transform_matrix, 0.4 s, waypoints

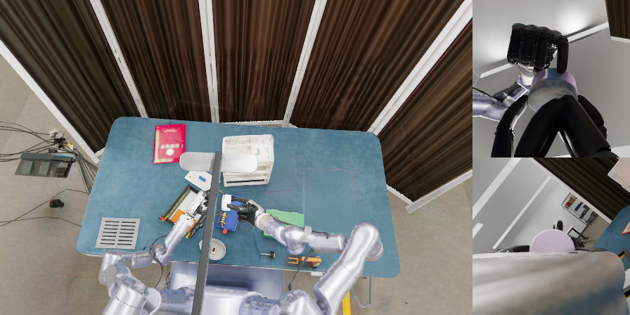R 359 1 241, 33 91 27, 61 1 -79, 58, tips -17 90 124, -32 134 145, -31 74 86, -43 74 67, -58 71 57. L 359 32 236, -16 -91 38, 92 0 39, 58, tips 24 88 127, 45 133 145, 34 77 77, 47 83 63, 62 81 51. Camera 10 -39 1320, 45 3 -89, 8 -100 1
right matrix: 0.718 0.613 0.330 0.359 -0.425 0.011 0.905 0.001 0.551 -0.790 0.268 0.241; gripper: 0.058; thumb: -0.017 0.090 0.124; index: -0.032 0.134 0.145; middle: -0.031 0.074 0.086; ring: -0.043 0.074 0.067; little: -0.058 0.071 0.057
left matrix: 0.356 0.921 -0.158 0.359 -0.408 0.001 -0.913 0.032 -0.841 0.389 0.377 0.236; gripper: 0.058; thumb: 0.024 0.088 0.127; index: 0.045 0.133 0.145; middle: 0.034 0.077 0.077; ring: 0.047 0.083 0.063; little: 0.062 0.081 0.051

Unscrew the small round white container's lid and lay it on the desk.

right matrix: 0.523 0.819 0.235 0.357 -0.421 0.009 0.907 0.001 0.741 -0.573 0.350 0.239; gripper: 0.014
left matrix: 0.081 0.996 -0.035 0.357 -0.407 0.002 -0.914 0.033 -0.910 0.089 0.405 0.236; gripper: 0.014; thumb: 0.024 0.088 0.128; index: 0.045 0.132 0.145
